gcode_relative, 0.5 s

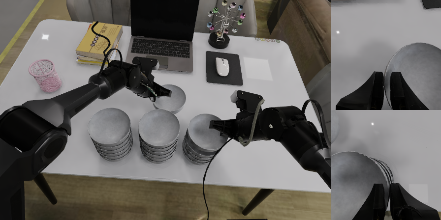R 284 -207 155, 36 15 -92, -6 -98 -19, 6. L 451 10 104, 41 -35 -84, -35 -91 21, 8. Camera -9 1 691, 56 -5 -83, 2 -100 7

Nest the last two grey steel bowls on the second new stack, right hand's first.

T1 G91 G1 X-0.1 Y-0.1 Z0.0 A-0.1 B0.0 C0.2 S0.0
T2 G91 G1 X0.0 Y0.0 Z0.0 A0.0 B0.0 C0.0 S0.0
